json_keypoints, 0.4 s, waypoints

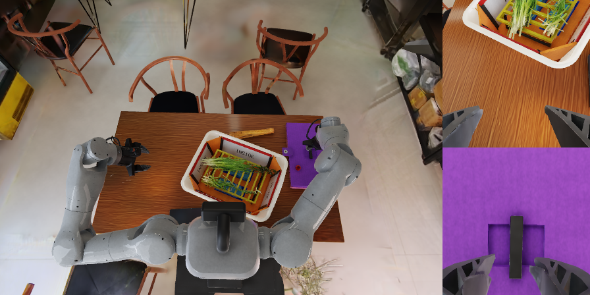R 504 -435 97, 16 0 -99, -1 -100 0, 37. L 333 329 300, 29 -48 -83, -96 -20 -22, 55. Camera -129 -13 1305, 46 3 -89, 4 -100 -2
{"right": {"points": [484.3, -434.7, 215.5, 504.3, -406.3, 97.2, 503.6, -462.9, 97.1]}, "left": {"points": [298.3, 386.9, 399.7, 297.2, 321.7, 292.3, 368.8, 337.0, 308.4]}}

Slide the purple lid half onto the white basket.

{"right": {"points": [489.3, -436.2, 179.4, 510.5, -410.8, 61.2, 509.8, -461.9, 61.2]}, "left": {"points": [298.2, 386.8, 399.6, 296.7, 321.6, 291.9, 369.2, 337.0, 308.3]}}
